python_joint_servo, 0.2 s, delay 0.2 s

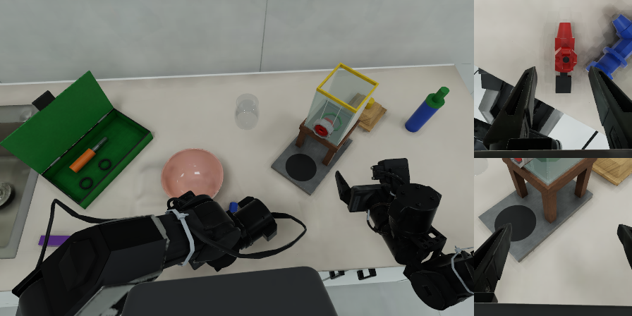R joints 17 90 -9 -64 -17 4, 339 -285 148, 90 -1 -44, -1 -100 0, 87. L joints -60 125 -90 49 28 -89, 253 47 78, 30 17 -94, 51 -86 0, 45. Camera 98 -2 722, 47 -4 -88, -9 -100 0
right.servo_j([0.290, 1.565, -0.165, -1.118, -0.304, 0.070])
right.gripper.move(0.087)
left.servo_j([-1.050, 2.185, -1.570, 0.858, 0.492, -1.560])
left.gripper.move(0.045)

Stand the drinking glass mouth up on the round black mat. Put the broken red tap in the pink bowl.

right.servo_j([0.534, 1.845, -0.542, -0.956, -0.503, 0.148])
right.gripper.move(0.088)
left.gripper.move(0.046)
